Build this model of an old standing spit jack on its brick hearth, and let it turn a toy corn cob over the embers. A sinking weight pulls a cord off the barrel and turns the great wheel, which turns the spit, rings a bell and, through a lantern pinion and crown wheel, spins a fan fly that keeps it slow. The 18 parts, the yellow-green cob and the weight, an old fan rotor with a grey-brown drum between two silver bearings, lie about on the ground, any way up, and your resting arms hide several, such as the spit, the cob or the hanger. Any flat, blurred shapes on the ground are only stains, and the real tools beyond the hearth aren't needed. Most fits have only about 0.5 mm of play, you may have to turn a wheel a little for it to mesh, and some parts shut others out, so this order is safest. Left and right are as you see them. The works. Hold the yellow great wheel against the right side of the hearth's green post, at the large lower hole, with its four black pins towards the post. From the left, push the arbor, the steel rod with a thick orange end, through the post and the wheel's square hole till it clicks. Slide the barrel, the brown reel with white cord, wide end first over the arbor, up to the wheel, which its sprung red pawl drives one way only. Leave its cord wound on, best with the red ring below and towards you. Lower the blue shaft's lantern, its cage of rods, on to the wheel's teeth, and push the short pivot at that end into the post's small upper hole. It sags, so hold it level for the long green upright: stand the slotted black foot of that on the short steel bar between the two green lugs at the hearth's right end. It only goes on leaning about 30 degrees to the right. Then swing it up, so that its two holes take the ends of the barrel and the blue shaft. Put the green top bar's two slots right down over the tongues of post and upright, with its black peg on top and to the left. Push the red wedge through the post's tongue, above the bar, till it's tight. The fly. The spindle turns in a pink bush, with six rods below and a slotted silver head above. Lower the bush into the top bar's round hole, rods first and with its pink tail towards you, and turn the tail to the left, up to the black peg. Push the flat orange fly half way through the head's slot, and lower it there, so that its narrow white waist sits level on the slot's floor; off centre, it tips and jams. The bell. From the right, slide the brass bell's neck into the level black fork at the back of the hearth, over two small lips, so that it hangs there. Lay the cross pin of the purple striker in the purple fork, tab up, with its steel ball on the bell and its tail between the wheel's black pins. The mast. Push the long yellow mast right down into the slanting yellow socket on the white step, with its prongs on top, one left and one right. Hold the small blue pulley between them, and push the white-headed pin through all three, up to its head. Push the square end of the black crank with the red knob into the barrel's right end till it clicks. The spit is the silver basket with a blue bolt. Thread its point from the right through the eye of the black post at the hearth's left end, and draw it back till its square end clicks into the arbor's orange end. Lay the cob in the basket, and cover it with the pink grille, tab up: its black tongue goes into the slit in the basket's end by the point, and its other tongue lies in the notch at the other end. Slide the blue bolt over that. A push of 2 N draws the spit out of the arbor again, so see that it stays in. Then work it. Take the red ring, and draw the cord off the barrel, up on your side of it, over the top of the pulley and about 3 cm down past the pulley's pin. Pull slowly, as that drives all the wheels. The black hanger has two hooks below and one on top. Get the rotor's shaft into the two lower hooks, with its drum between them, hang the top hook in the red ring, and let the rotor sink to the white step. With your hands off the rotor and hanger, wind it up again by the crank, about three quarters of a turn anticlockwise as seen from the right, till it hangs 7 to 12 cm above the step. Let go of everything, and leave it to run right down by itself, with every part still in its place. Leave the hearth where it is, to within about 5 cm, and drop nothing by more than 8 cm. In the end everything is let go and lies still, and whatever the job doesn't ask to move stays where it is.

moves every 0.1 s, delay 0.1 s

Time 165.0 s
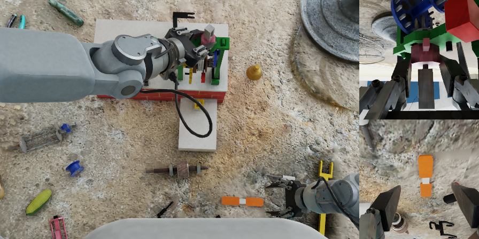C575 R561789268450586505493502400063e625672194 L519717354565560548441500580032e407612294

L499499502501515500490
L499499503500515500490
L499499503500514500490
L499499504501514501490
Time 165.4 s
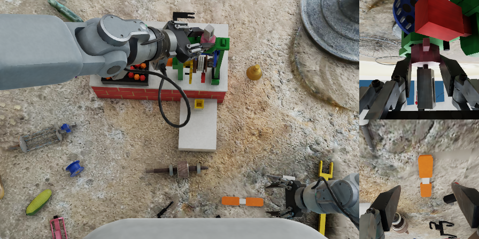C575 R561789268450586505493502400063e625672194 L520717354573560534457501590032e407610293

L499499504502514500490
L499499504501514500490
L499500504501514500490
L500500504501514500490
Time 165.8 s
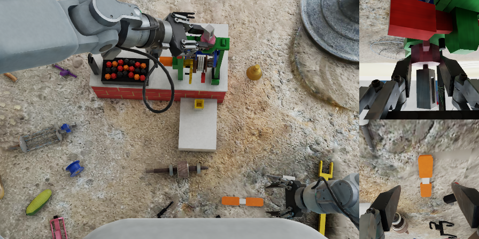C575 R561789268450586505493502400063e625672194 L520717353579560516481500598032e411610296

L500499504501514500490
L500499504501514500490
L499500505501514500490e511510507
L500500505501514500490e513512507
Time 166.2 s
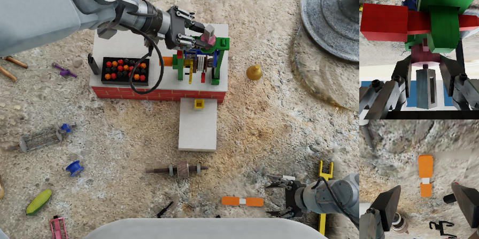C575 R561789268450586505493502400063e625672194 L520717353580560498502500600032e415612298

L500499505501507500490
L500499506
L500499504
L500499504
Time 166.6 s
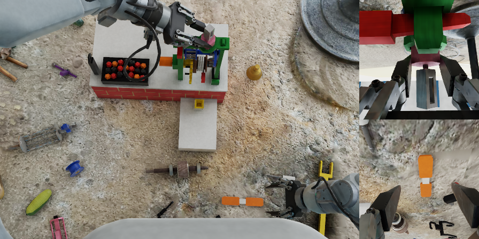C575 R561789268450586505493502400063e625672194 L520717353580560495507500600032e417613299

L500499504
L500499504
L500499504
L500499504
L500499502
L501500499500500500490
L501500499500500500514
L500500500500500500512
L500499500500500500510
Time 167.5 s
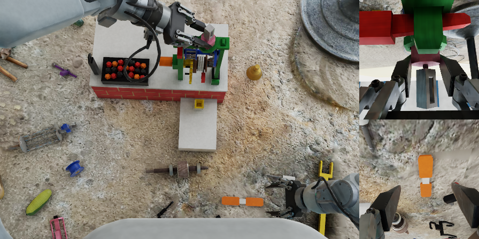C575 R561789268450586505493502400063e625672194 L520717353580560495506500600041e416613299

L500499499
hold
hold
L501501498
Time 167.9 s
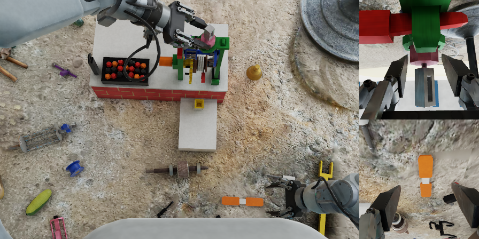C575 R561789268450586505493502400063e625672194 L520717354580560495506500600042e416613299

L501501498
hold
L494495499
L488490500
L479478502
L474470501
L483479501
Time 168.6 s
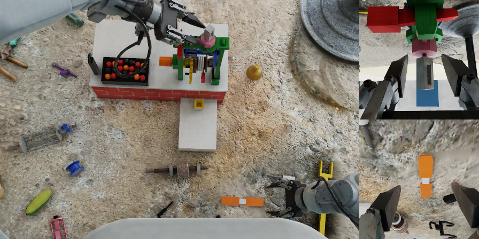C575 R561789268450586505493502400063e625672194 L512708354580560496506500600042e412609296

L495493500
L501502496
L500502498
L500502498
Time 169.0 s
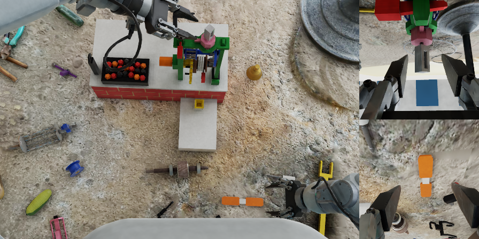C575 R561789268450586505493502400063e625672194 L512707354580560496506499600042e410607295

L500502498
L500502498
L500502498
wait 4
R497509500501500508472
R494519499502500516472
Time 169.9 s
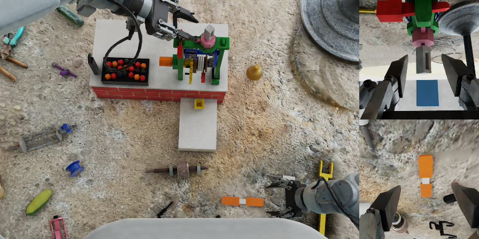C575 R559789268445583505494503400057e623674194 L512707354580560495506500600042e410607295

R498525499501501515479e472529497
R498522499500501511494e468531497
R497516503500502509500
R502510504500502505500
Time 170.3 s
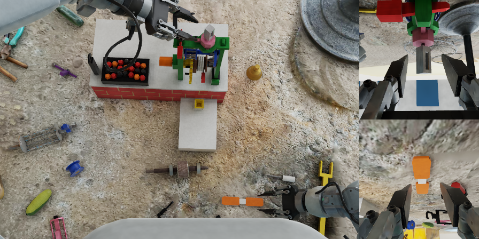C575 R556797267430571506493502400037e613684193 L512707354580560495506500600042e410607295

R500508503e480515497
R495506501e475517493
R494504504
R497505502
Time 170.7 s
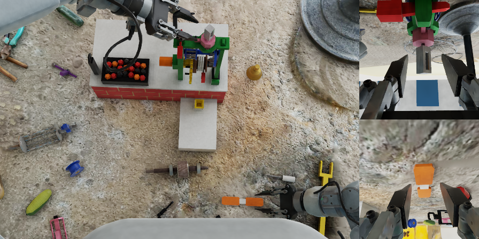C575 R555799267429571506492501400037e607688192 L512707354580560495506500600042e410607295

R496505501e480512497
R494505502e476514497
R497502504
R502501503
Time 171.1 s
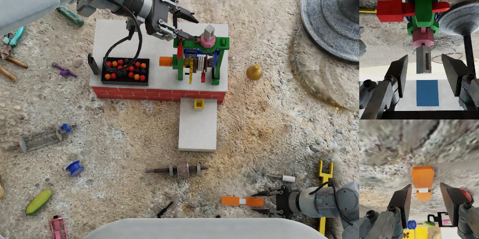C575 R553801267429571506492501400037e602691191 L512707354580560495506500600042e410607295

R502500503e496503501
Re496503500
R500499502
hold
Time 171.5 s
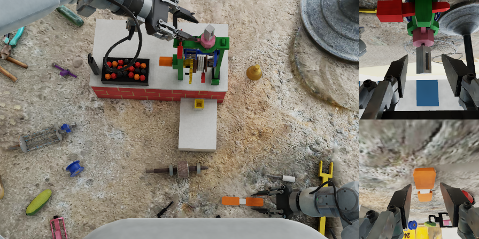C575 R553801268429571507492501400037e600693191 L512707354580560495506500600042e410607295

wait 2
R500500501
R500501501
R500502501
R500502501e487507500
R500502501e484508499
R500501503
